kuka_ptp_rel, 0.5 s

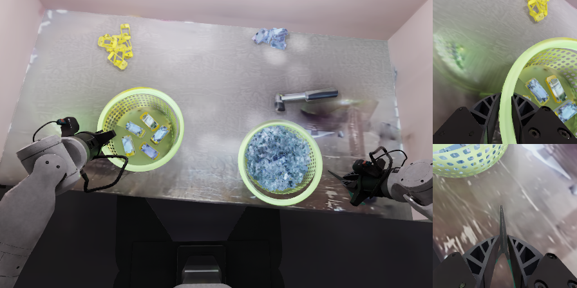R joints -24 -5 -28 -90 45 10 26, 283 -416 14, 21 27 -94, 78 -63 0, 11. L joints 100 -50 -80 -110 -95 36 53, 397 275 60, 48 -6 -88, 36 -90 26, 18. Camera 150 1 869, 27 -5 -96, -1 -100 4

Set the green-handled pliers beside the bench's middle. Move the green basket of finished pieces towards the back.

R: PTP_REL {A1 2.07, A2 3.35, A3 1.28, A4 -3.25, A5 -1.82, A6 2.46, A7 2.40}
R: GRIP(0.0)
L: PTP_REL {A1 0.09, A2 0.50, A3 -1.25, A4 -2.11, A5 -2.46, A6 0.77, A7 2.60}
L: GRIP(0.0)
